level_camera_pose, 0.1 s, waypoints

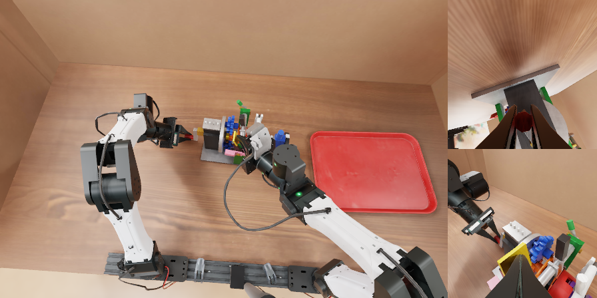R 56 646 311, -60 27 75, 78 -1 62, 0. L -114 809 397, 72 68 16, 12 -34 93, 15. Camera 868, 1 92 40, 100 -2 0
R514661328440527575578499562000 L472702349572568516512466593015

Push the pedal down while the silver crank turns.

R514662327439527575578501563000 L473699356573566518512461591010
